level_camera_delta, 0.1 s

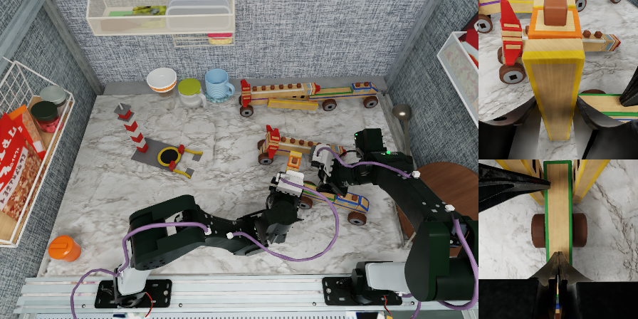R 217 766 384, -67 71 23, 34 1 94, 0. L 128 740 396, 31 7 95, 95 -1 -31, 32. Camera 859, -2 84 54, 100 2 0

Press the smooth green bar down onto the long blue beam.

R506503495497500499500 L504509497499502502468
